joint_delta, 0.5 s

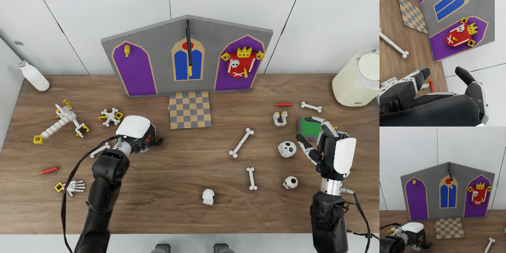R joints 5 -27 -6 -16 -28 0 -14, 433 -319 195, 78 50 -37, 53 -23 82, 43, tips -10 122 180, -7 187 174, -12 129 110, -34 125 105, -51 127 109. L joints -21 13 -10 -17 71 7 -65, 451 134 31, -15 -29 -95, 89 -45 -1, 6, tips 49 143 167, 45 170 161, 41 131 105, 62 128 97, 78 128 96. Camera 149 0 849, 41 0 -91, -1 -100 0

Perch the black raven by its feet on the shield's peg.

R441523545594583476549499t500500500i500500500 L391475541675429489585494t500499500
